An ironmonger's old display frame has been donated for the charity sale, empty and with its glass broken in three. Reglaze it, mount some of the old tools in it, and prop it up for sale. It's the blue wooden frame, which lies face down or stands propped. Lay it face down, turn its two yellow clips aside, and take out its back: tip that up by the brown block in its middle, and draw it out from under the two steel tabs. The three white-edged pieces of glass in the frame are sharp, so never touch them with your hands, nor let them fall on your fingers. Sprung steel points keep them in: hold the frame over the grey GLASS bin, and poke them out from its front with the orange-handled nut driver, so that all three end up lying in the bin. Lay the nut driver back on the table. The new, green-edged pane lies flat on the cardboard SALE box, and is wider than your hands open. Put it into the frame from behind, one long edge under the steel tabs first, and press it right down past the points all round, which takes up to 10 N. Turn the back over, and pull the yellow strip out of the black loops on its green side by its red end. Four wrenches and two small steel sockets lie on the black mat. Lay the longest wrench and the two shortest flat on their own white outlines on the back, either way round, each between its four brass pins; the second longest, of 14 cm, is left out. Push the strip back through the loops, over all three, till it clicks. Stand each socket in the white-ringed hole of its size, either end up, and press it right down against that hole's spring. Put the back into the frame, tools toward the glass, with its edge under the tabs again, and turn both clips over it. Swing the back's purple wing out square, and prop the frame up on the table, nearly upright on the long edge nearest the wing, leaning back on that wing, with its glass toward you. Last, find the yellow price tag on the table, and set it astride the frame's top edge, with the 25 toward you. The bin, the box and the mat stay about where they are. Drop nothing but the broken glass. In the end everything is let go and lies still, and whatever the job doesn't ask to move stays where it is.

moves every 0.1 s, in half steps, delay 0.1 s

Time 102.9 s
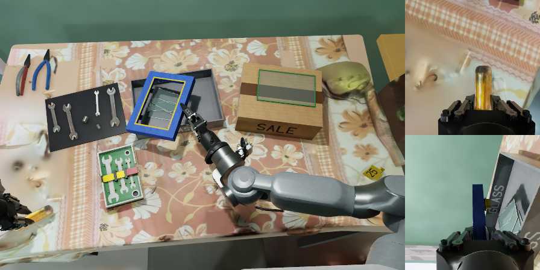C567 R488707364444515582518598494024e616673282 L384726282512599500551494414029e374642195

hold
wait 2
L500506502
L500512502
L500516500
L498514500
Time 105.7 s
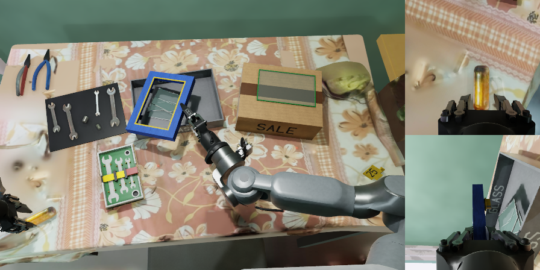C567 R488707364444515582518598494024e616673282 L384723282512599499551493414046e374640195

L499432508
L498480502
hold
hold
hold
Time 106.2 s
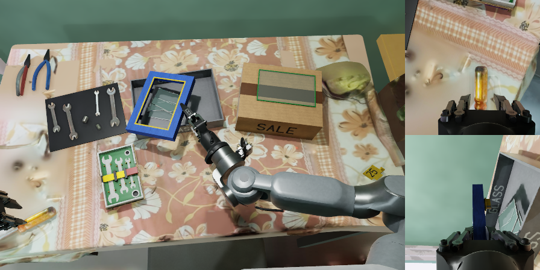C567 R488707364444515582518598494024e617673281 L384713282511599500551494414046e374637194

R501464488500496500490
R505428474500494502490
R507416446502488504490e548480466
R513430427502482504490e560486446
R520450416498480504490
R524454418498482502490
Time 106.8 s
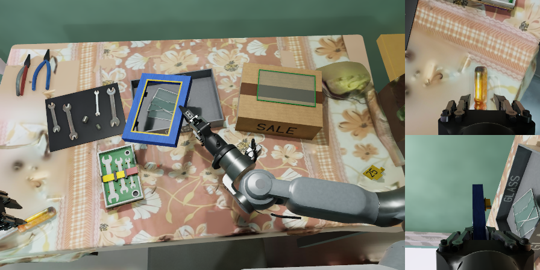C567 R489692353435514575517599496024e625668275 L384713282512599500551494414046e374637194

R522450416500482504490
R520448416500480504490e557468435
R522448418500480504490e553466431
R524450418500482502490
R517472451517488486490
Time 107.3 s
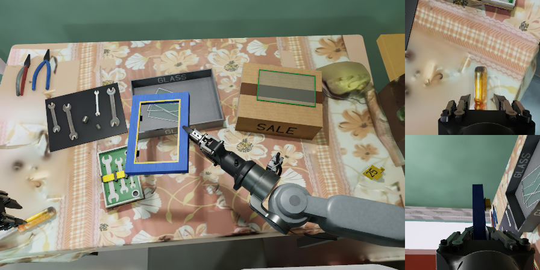C567 R492679331422512562514599499024e638660262 L384713282512599500551494414046e374637194

R510490485537494471490
R504504500550494461490
R500504498559492456490
R498504498567492448490
R498506498572492443490
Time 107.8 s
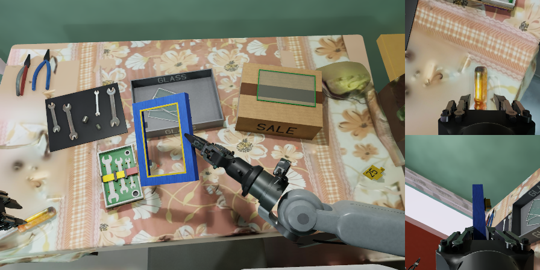C567 R494675328422511561542581540024e642653259 L384713282512599500551494414046e374637194

R496504496574490441490
R496502498578488439490
R498502500583488436490
R500502502583490436490
R500502500582490438490
